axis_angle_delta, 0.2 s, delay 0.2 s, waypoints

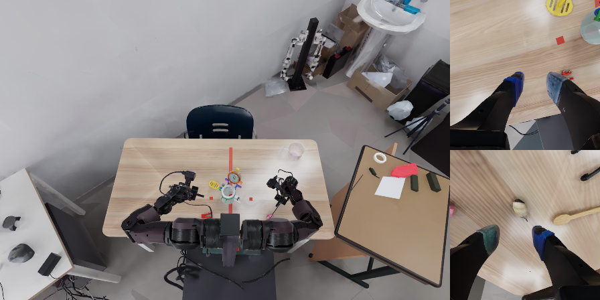R 281 -271 62, 5 -2 -100, 82 -57 5, 35. L 261 194 185, 40 -11 -91, -27 -96 0, 25. Camera -195 22 1337, 51 1 -86, 2 -100 0

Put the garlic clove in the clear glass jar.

right position: 0.3 -0.5 -0.3; rotation: -0.41 0.65 0.63 1.6; gripper: 3.6
left position: -0.1 0.0 0.0; rotation: -0.70 -0.52 -0.50 0.1
